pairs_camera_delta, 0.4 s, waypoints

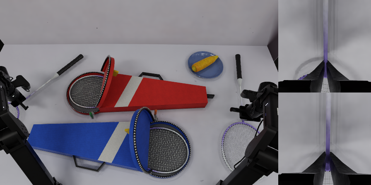R 481 122 916, 1 46 89, 98 17 -10, 8. L -576 50 958, -16 42 89, 75 64 -17, 8. Camera 880, 0 -52 -85

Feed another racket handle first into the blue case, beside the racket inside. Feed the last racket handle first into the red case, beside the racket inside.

R: position x=+3 y=-22 z=-76 rotation rx=-0.7 ry=-5.7 rz=-8.9 grip=-8 | L: position x=-14 y=-16 z=-65 rotation rx=-1.5 ry=+2.7 rz=+8.1 grip=-8
